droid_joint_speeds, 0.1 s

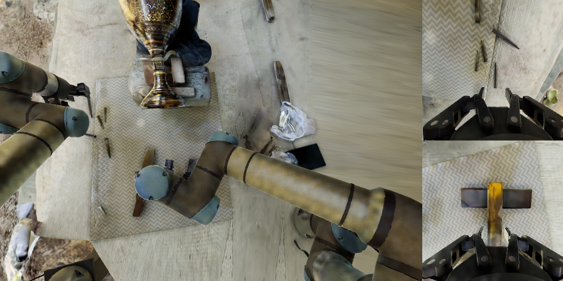R joints 140 -66 99 -123 -92 -19, 291 66 78, 2 -1 -100, -94 35 -2, 55. L joints 68 -60 95 -138 -90 -24, 687 346 71, 20 -7 -98, -4 100 -8, 56. Camera 267 -7 820, 18 -15 -97, -22 -97 11

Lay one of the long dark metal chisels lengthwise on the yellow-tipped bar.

[0.00, -0.06, -0.05, 0.12, 0.00, 0.00, 0.37, 0.00, 0.00, 0.00, 0.00, 0.00, 0.00, 0.36]
